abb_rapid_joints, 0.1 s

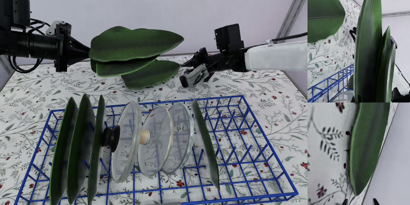R joints 15 147 113 -3 -30 -110, 608 -146 53, 54 66 -52, 33 41 85, 27. L joints -14 121 99 -16 50 -53, 500 142 207, 31 -87 -39, 2 -40 92, 2. Camera 37 -11 486, 69 -1 -73, -6 -100 -3
T_ROB_R: MoveAbsJ [15.3,147.1,113.1,-3.0,-29.9,-109.9], vmax, fine, tool0;
T_ROB_R: g_MoveTo 27.0;
T_ROB_L: MoveAbsJ [-14.2,120.6,98.5,-15.6,50.2,-52.7], vmax, fine, tool0;
T_ROB_L: g_MoveTo 2.1;

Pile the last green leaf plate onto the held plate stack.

T_ROB_R: MoveAbsJ [15.7,148.9,114.4,-2.6,-29.5,-109.7], vmax, fine, tool0;
T_ROB_R: g_MoveTo 27.2;
T_ROB_L: g_MoveTo 0.0;
